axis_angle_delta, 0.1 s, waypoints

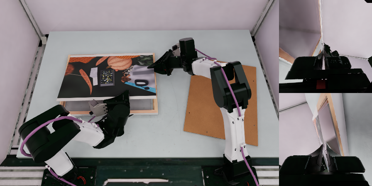R 474 -19 74, 31 84 -44, -36 -32 -88, 12. L 319 92 111, 97 5 -22, 22 0 97, 1. Camera -163 20 942, 50 2 -87, 0 -100 -2

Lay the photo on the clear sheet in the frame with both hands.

right position: 0.0 0.2 -0.8; rotation: 0.49 0.34 0.81 0.2; gripper: 1.0
left position: 0.1 0.2 -0.7; rotation: 0.86 0.24 -0.45 0.4; gripper: 0.0
